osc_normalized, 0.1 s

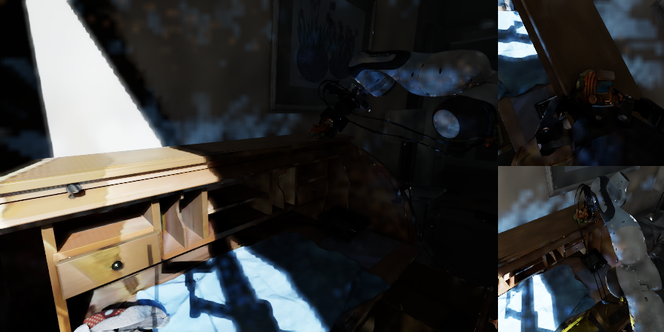R 774 -255 634, 50 35 -79, 84 -43 34, 88. Camera 170 671 722, 75 -63 -22, -65 -76 -1

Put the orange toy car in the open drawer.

[-0.002, -0.001, 0.000, 0.000, 0.000, 0.000, -1.00]
